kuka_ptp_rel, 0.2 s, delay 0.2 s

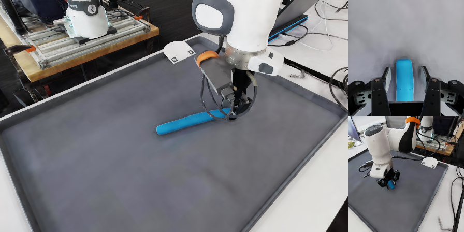R joints 4 46 4 -93 -4 140 -56, 677 86 18, -1 0 -100, 91 -41 -1, 49. Camera 926 -347 478, -53 46 -71, 65 76 1

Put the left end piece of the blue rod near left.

PTP_REL {A1 0.03, A2 -0.14, A3 0.01, A4 -0.08, A5 0.01, A6 -0.06, A7 0.03}
GRIP(6.4)
